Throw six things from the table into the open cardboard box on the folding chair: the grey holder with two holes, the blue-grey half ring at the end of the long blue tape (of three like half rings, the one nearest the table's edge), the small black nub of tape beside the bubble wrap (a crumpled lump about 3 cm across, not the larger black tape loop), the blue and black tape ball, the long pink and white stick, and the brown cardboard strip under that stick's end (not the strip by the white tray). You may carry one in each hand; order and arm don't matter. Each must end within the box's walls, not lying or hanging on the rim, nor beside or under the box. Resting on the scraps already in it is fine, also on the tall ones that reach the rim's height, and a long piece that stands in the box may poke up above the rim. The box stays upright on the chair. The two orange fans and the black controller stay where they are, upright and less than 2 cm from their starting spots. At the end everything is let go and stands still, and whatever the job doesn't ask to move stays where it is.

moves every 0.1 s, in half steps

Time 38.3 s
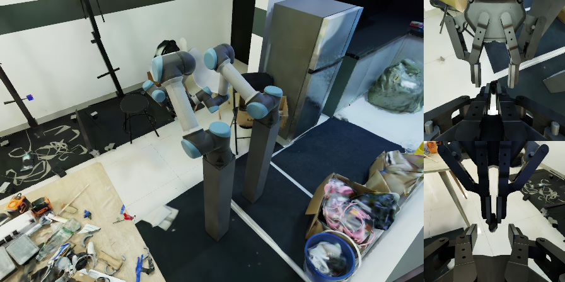C545 R436782614417550474470500595044 L432779613548586515530500404007

R490508496
R496502499
R498500499500498500460
R498500499500498500460
R500500500500498500460
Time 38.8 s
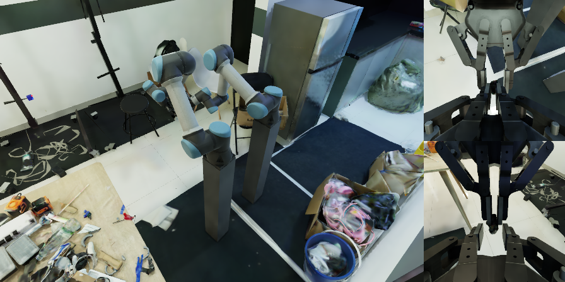C545 R434783613418550473469501595028 L432779613548586515530500404007

R499498502500500500472
R498498499500500500485
R500498497500500500487
R500498497500500500487
R500498497500500500487
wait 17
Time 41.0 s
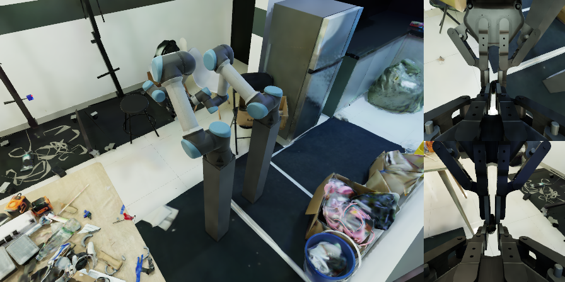C545 R434783613418550474470500595013 L432779612548586515530500404006

L500498503500500500520
L500498503500500500520
L500498503500500500520
L500498503500500500509
L493486499
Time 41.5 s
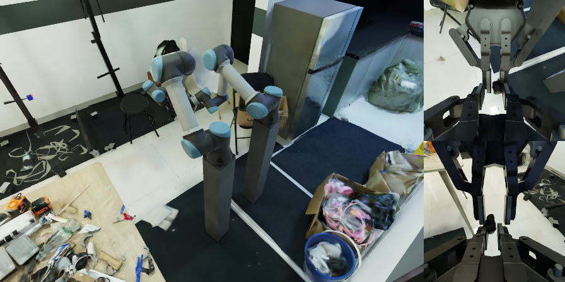C545 R434783613418550473470500595013 L432778613548586515530500404026

L484474494
L464454468497496500500
L448442447496494502500
R513494509 L437456405493488505500
R525490514 L435480377490484505500
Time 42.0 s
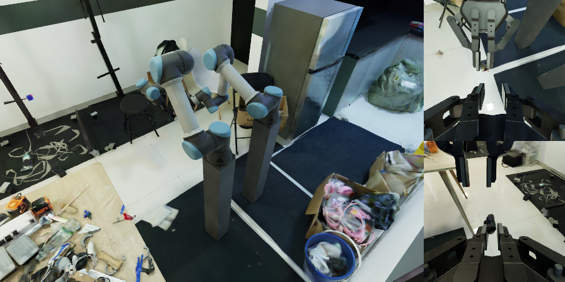C545 R435783613418550473470500595013 L424771604547587514533497406026

R556480530497502495490 L433498356489480506500
R578476542494504492490 L433500356489480506500
R604480570489512485490 L434500354488480508500
R613492586485516481490 L437500354488480508500
R617510600481522476490 L437502354489480506534
